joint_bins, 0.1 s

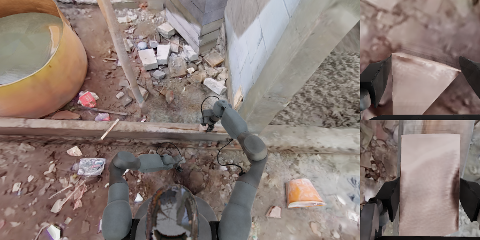R joints 28 65 -87 48 32 -8 -64, 619 -197 303, -2 18 -98, 99 11 0, 58. L joints 2 -75 92 -66 -74 22 -5, 406 -21 32, 15 -31 -94, -90 -43 -1, 77. Camera 70 -11 1577, 43 0 -90, 3 -100 1

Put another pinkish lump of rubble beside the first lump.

129 128 128 129 128 127 127 49 128 128 128 128 128 128 128 213
